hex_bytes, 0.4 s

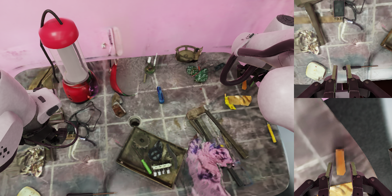R 440 826 565, 0 100 0, 97 0 -24, 39. L -284 654 221, 0 100 1, 100 0 7, 22. Camera 850, 0 86 51, 100 0 0

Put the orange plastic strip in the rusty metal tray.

7D68008467EC7DC808927800800800800800800C39
